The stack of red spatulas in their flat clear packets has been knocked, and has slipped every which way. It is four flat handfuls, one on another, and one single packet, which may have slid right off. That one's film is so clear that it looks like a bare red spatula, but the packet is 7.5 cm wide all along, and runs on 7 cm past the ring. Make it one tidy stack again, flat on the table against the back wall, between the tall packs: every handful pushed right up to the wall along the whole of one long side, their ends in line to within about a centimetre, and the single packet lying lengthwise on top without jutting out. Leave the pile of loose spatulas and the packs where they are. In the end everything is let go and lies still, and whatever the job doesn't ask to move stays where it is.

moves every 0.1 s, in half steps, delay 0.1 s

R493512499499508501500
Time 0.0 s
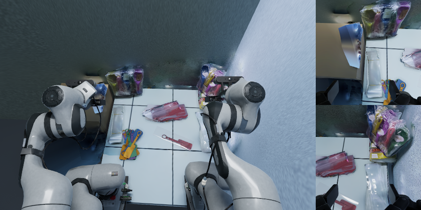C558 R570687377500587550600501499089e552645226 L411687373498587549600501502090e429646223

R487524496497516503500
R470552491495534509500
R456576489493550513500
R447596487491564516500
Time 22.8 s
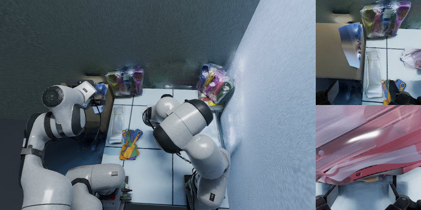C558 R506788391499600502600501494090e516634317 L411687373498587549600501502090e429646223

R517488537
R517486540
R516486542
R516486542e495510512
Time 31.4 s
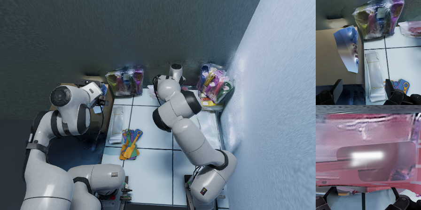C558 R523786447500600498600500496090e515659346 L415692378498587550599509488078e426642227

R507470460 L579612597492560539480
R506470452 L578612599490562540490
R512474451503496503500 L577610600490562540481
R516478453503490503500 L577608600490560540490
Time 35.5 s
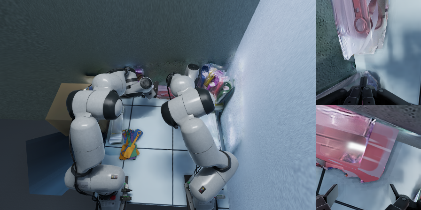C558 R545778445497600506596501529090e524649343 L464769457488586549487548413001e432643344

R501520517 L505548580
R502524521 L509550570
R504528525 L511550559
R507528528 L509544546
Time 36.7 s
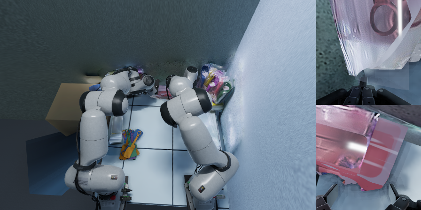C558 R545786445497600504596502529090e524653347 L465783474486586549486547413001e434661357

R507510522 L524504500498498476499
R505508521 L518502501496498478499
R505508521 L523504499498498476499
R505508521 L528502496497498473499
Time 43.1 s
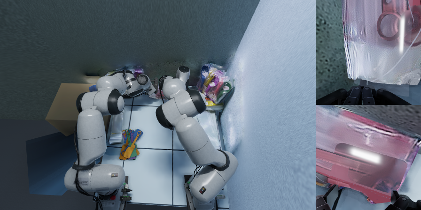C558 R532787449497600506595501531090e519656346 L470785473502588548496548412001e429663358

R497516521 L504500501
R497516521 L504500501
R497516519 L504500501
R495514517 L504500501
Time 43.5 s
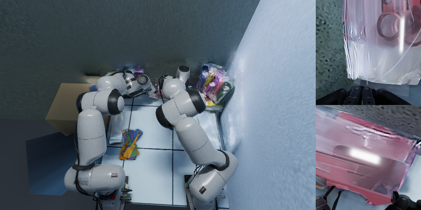C558 R532787450497600506596501529090e519657347 L470785473502588548496548412001e429663358

R495514512 L504500501
R495512509
R493510507
R493510507
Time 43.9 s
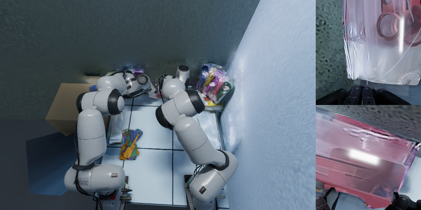C558 R533788451498600505596501529090e518659348 L470785473502588548496548412001e429663358

R493508507
R495508506 L501498501
R497506503
R501502499 L497496500
R507500493 L494494500
R512494487 L490490499
R518490481 L486486498501500501499
R522480476 L483476495502500504499
R526470472 L480466492502500507499
R523448466 L478448483500500511499
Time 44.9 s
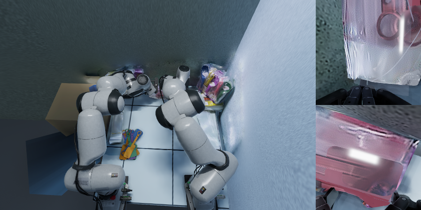C558 R534788450498600505596500528090e518658347 L471784473502588548496548412001e429662358

R518428460 L475432474502500515499
R513404444501494501500 L473414456502500518499
R512388427500494503500 L471402440501498520499
R514378402499494501500 L468392419501498517499
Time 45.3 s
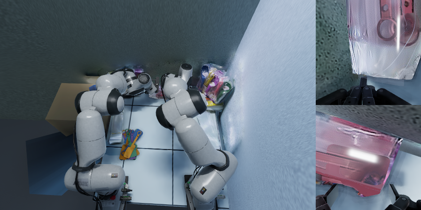C558 R538780450499600507596499527090e519653344 L472777471500588548493548413001e430656354

R517378380497494503500e533374384 L466388404501496514499
R518386365497496503500e544374375 L464390394500496508499
R516396358496496504500 L464396388499494507499
R509424372495496506500 L468416405500494506499
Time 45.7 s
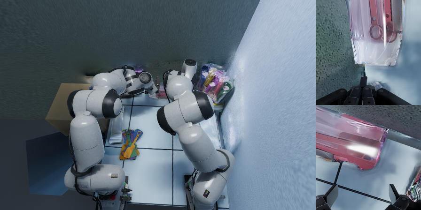C558 R542762441500600509596497528090e521640332 L472763460497587549490548413001e431643344

R501450390495498506500 L467434424500494506499
R496478418495498506500 L470458450499494504499
R497498441496498504500 L472476471499494504499
R500510456 L474488487
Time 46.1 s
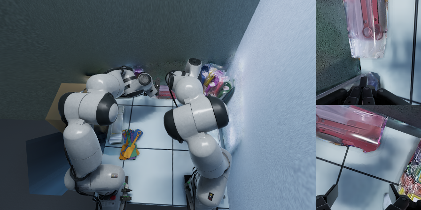C558 R542752430498600508596500528090e527630321 L470755450495587549490548413001e431634334

R501514463 L477492495
R503512467 L479490500
R501510469 L479488502
R499508475 L482488502
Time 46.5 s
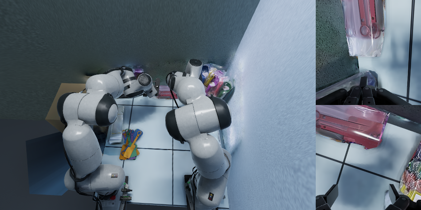C558 R543753428498600507596500528090e529629320 L469755448494588548490547412001e431633333

R498502482 L487488502
R498498490 L493490499
R498496496 L500494497
R499496501 L501498496
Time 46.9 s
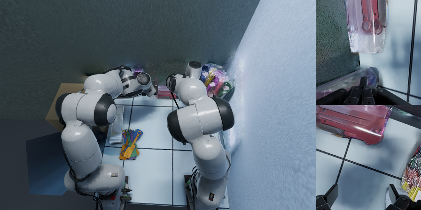C558 R542754425498600506596500529090e530628319 L467753449493587548492548412001e430632332

hold
R502502504
R503504503
R503504503
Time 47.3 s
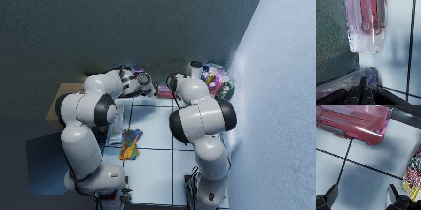C558 R542753425496600507596501529090e531627318 L468753448493587548491547412001e430632332

R503504503
R503504503
R503504503
R503504503
R503504503
R503504503
R503504503
R502502504
R502502504
R499500504
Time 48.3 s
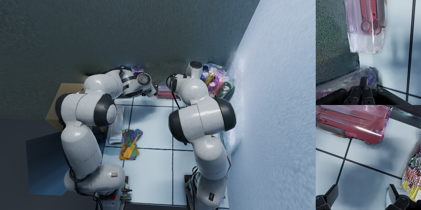C558 R542753425497600507596501529090e531627318 L467753448493587548491548412001e430632332

R499498504
R497496503
R497496503
hold
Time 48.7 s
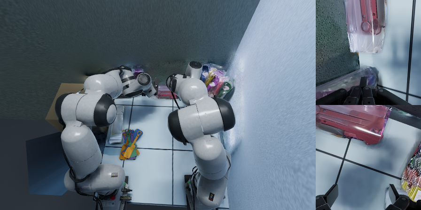C558 R543754425498600507596500529090e530628318 L467753448493587548491548412001e430632332

hold
hold
hold
L501500501501502499540
L501500501501502499540
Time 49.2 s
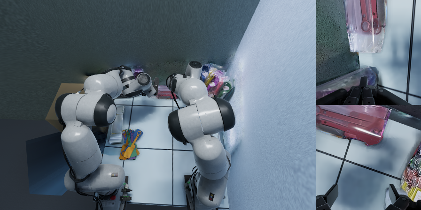C558 R542753425498600507596500529090e530628318 L467753448493587548491548413001e430632332

L501500501500500497540
L503502500499500499540
L503502500499500499540
L503502500499500499540
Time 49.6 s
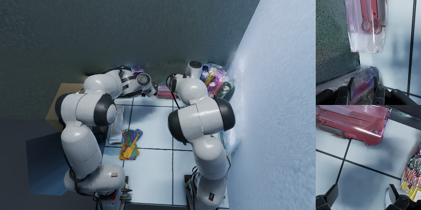C558 R542753425498600507596500529090e530628318 L467753449493587549491548413043e430632332

L503502500499500499540
L503502500499500499529
L503502500499500499517
L503502500499500499505
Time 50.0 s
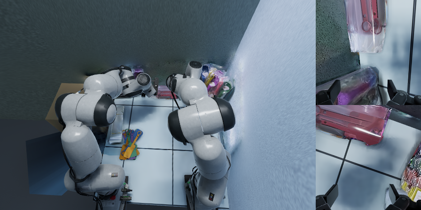C558 R542753425498600507596500529090e530628318 L467753449493587549491548413087e430632332

hold
hold
hold
hold
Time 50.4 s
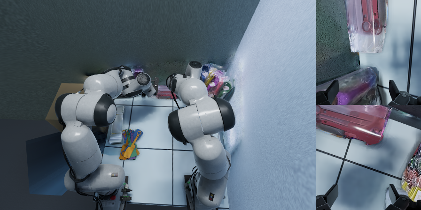C558 R542753425498600507596500529090e530628318 L467753449493587548492548413089e430632332

hold
hold
hold
hold
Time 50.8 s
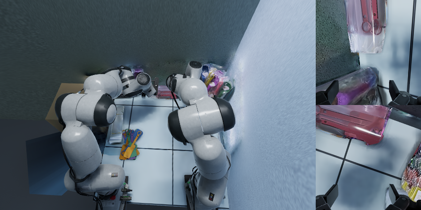C558 R542753425498600507596500529090e530628318 L467753449493587548491548413089e430632332

hold
hold
hold
hold
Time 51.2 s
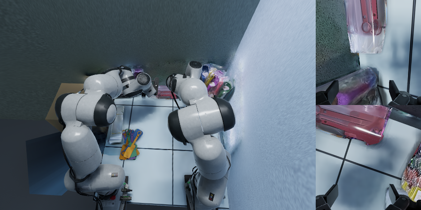C558 R542753425498600507596500529090e530628318 L468753448493587548491548413089e430632332

hold
hold
hold
hold
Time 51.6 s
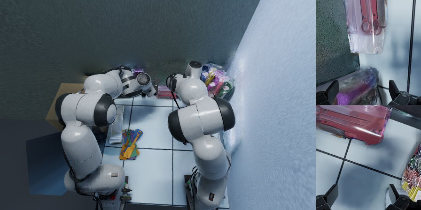C558 R542753425498600507596500529090e530628318 L468753448493587548491548412089e430632332

hold
hold
hold
hold
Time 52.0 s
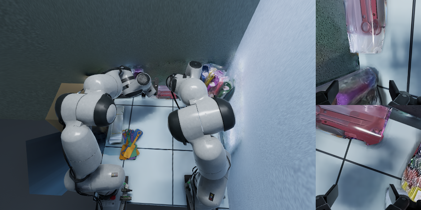C558 R542753425498600507596500529090e530628318 L467753448493587548491547412089e430632332

done
